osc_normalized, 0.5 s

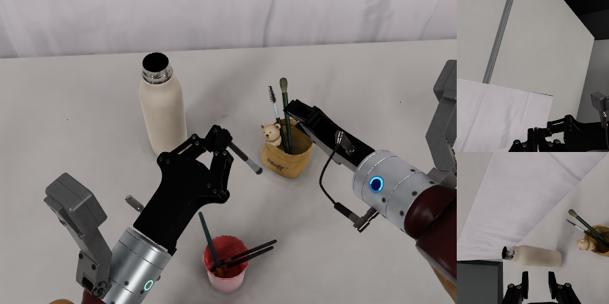R 542 -62 255, 82 40 -41, -15 -53 -83, 26. L 495 37 299, 73 -62 29, -68 -70 23, 5. Camera 168 60 782, 53 -5 -85, -9 -100 0

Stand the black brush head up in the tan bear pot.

[-0.124, 0.093, 0.265, 0.538, 0.002, -0.095, 0.26, 0.209, 0.083, 0.064, -0.501, 0.228, 0.066, 1.00]
